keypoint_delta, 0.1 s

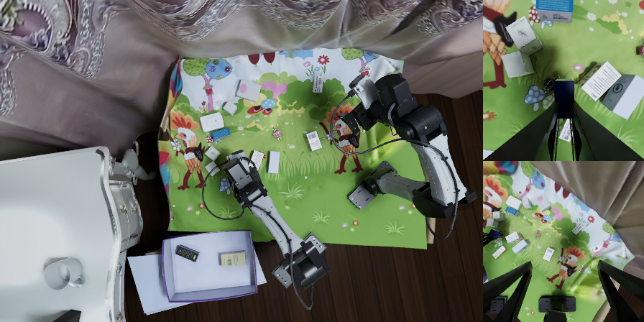R 324 962 238, -35 86 36, 72 0 69, 98. L 1 1207 51, -11 95 30, 93 -1 37, 17. Camera 1288, 0 100 8, 100 0 0

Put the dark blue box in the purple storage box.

R500500500 L499500498495500497506500501
